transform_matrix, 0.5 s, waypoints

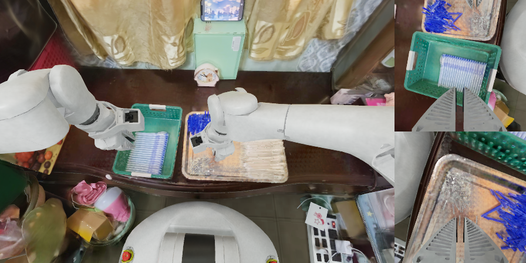R 498 -48 24, 1 0 -100, 93 37 1, 14. L 482 238 154, 16 -2 -99, -97 -16 -15, 15. Camera 241 -4 722, 46 5 -89, 6 -100 -2
right matrix: -0.367 0.930 0.010 0.498 0.930 0.367 0.005 -0.048 0.001 0.011 -1.000 0.024; gripper: 0.014
left matrix: 0.159 -0.975 0.158 0.482 -0.986 -0.164 -0.021 0.238 0.047 -0.153 -0.987 0.154; gripper: 0.015

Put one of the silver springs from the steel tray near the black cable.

right matrix: -0.366 0.930 0.006 0.497 0.931 0.366 0.003 -0.049 0.001 0.007 -1.000 0.013
left matrix: 0.158 -0.975 0.159 0.482 -0.986 -0.163 -0.021 0.238 0.046 -0.153 -0.987 0.154; gripper: 0.014
